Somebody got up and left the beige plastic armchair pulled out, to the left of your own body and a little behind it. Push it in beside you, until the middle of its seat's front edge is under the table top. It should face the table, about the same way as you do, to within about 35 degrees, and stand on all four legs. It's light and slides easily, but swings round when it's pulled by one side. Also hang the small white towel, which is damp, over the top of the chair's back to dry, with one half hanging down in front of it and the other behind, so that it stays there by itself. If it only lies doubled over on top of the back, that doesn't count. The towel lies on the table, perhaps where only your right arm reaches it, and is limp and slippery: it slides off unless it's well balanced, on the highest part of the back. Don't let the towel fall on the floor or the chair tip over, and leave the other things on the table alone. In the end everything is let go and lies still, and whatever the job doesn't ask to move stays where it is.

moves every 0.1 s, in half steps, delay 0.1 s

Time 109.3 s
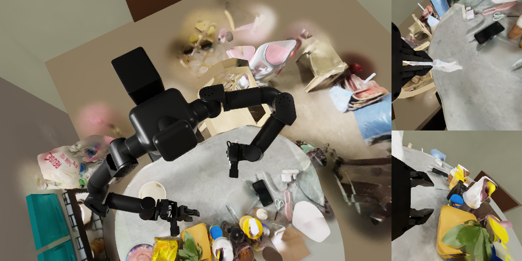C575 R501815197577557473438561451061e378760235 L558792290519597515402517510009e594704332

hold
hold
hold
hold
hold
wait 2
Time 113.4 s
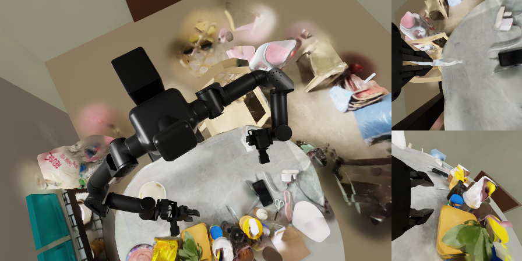C575 R501815197577557473438561451061e378760235 L583783308500598522404506472009e589713364

L504496498
hold
hold
hold
hold
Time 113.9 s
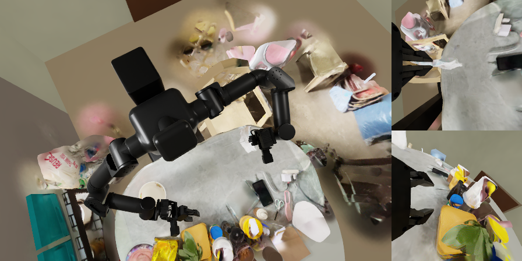C575 R501815197577557473438561451061e378760235 L583783308501598521404507472009e589712364

hold
hold
hold
hold
hold
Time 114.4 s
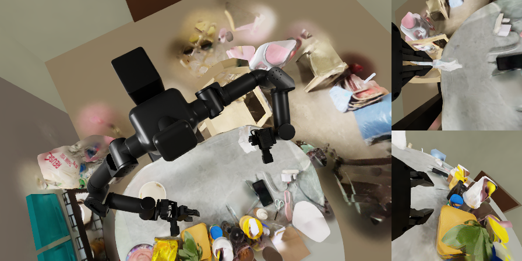C575 R501815197577557473438561451061e378760235 L583783308501598521404507472009e589712364

hold
hold
hold
hold
hold
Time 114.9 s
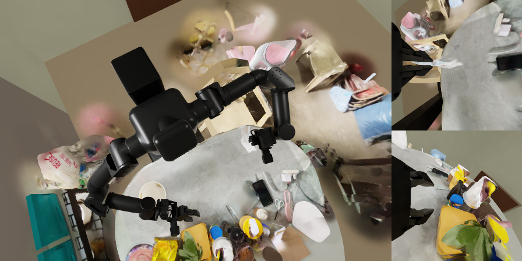C575 R501815197577557473438561451061e378760235 L583783308501598521404507472009e589712364

hold
hold
hold
hold
hold
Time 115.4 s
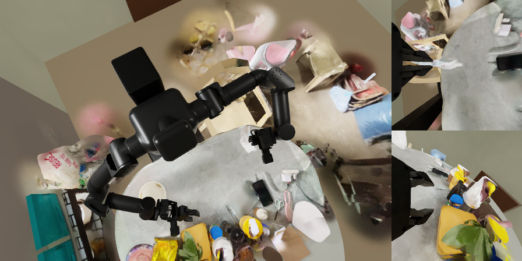C575 R501815197577557473438561451061e378760235 L583783308501598521404507472009e589712364

hold
hold
hold
hold
hold
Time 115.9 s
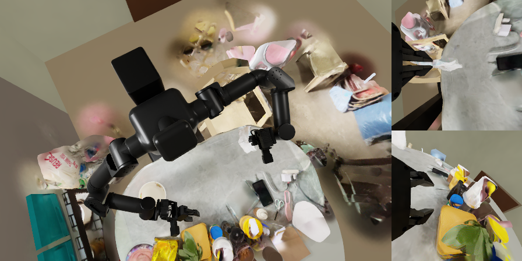C575 R501815197577557473438561451061e378760235 L583783308501598521404507472009e589712364

hold
hold
hold
hold
hold
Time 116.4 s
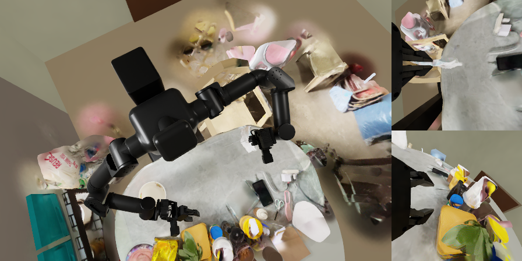C575 R501815197577557473438561451061e378760235 L583783308501598521404507472009e589712364

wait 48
Le500500500
L498500499e500500500
L498502496e501502498
L496504495499500502491e501504498
L490506496500500504491e500508500
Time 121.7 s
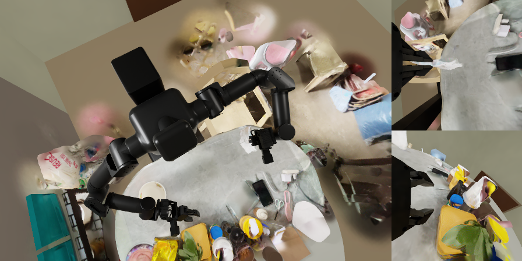C575 R501815197577557473438561451061e378760235 L583783307501598520404506472009e589713364

L489508498499500506491e500510500
L489510498497500505491e499510502
L490510494497498505491e499510502
L491506492496498507491e499510502
L488512500498498508491e498512503
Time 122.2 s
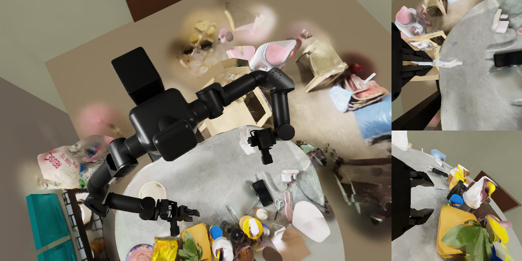C575 R501815197577557473438561451061e378760235 L581784305496599517404501471009e589715365

L489514503498498508491e497512505
L490510501496496507491e496512507
L493508500497496505491e496510510
L493508503499494506491e496506510
L497506505497494505491e495504511
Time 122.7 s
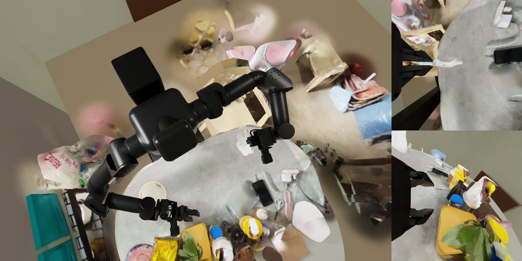C575 R501815197577557473438561451061e378760235 L579786305490599513405495468009e588717367

L499508509497492505491e493502515
L499510516499492506491e492498516
L502508520501492506491e492496516
L504506521502492504491e493492515
L505504522501492503491e492488516
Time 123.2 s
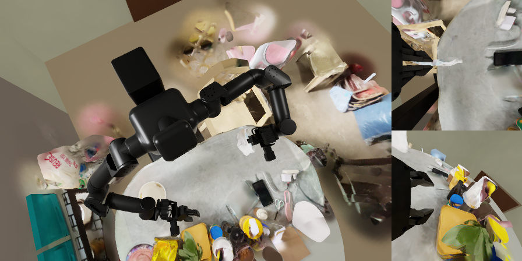C575 R501815197577557473438561451061e378760235 L580786307487599509408491462009e586718370

L510502525502494501491e492486516
L512500526504494500491e494484513
L514498523504494498491e494482510
L514498523504494498491e494478510
L515494521504496498491e496476507
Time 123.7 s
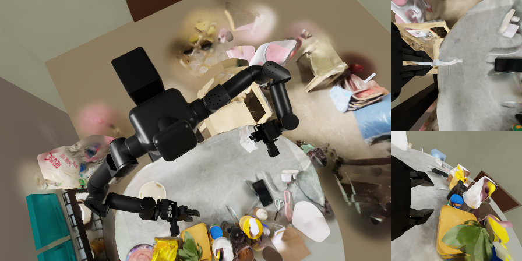C575 R501815197577557473438561451061e378760235 L584785311488599508410493457009e584713373

L515494521505496496491e497476505
L515492518505498496491e496476502
L514492516505498496491e499476497
L513492513507500497492e500476496
L513492510507500497492e502476492
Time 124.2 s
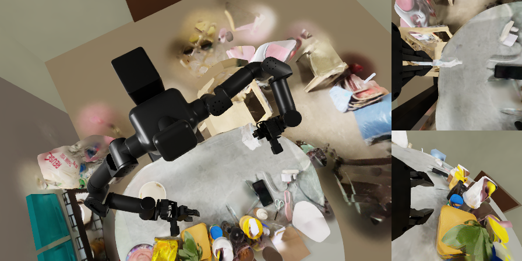C575 R501815197577557473438561451061e378760235 L589782315492599511411498455009e583708374

L511492509504502498492e502478492
L510492506504502498492e502480492
L508492502504502498492e504482490
L506494501504504498491e504484490
L506496501e504486490
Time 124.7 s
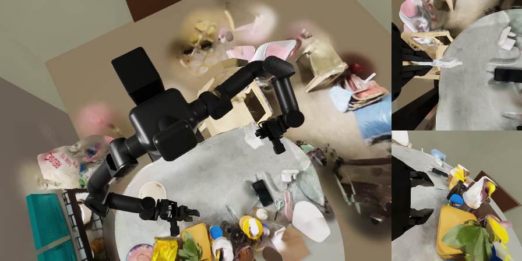C575 R501815197577557473438561451061e378760235 L592779315495599514410502457009e584703372

L503496499504502498492e502488492
L503498499e502490492
L500500500e501494494
Le502496497
Le501498498
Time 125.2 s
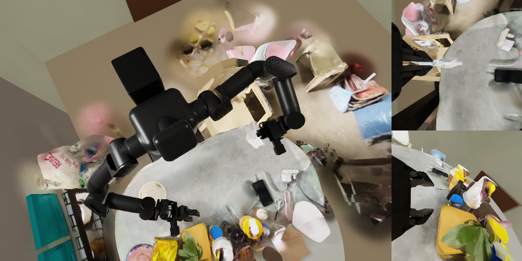C575 R501815197577557473438561451061e378760235 L592778315497599515409503458009e584701371

hold
hold
hold
hold
hold
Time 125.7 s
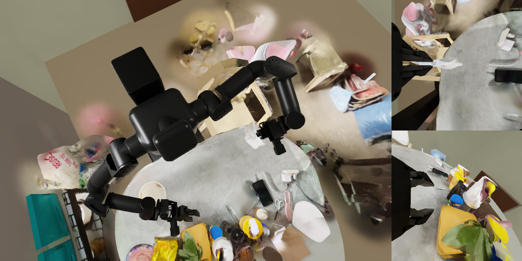C575 R501815197577557473438561451061e378760235 L592779315496599515409503458009e584700371

hold
hold
hold
hold
hold
